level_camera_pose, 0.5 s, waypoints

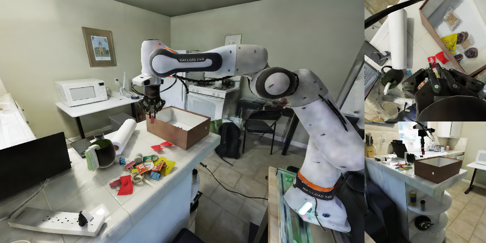R -149 289 691, -5 100 4, 99 4 16, 20. Camera 471, 1 42 91, 100 -2 0
R463572423495600504599504516020

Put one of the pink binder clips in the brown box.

R474568441498600501597502523000
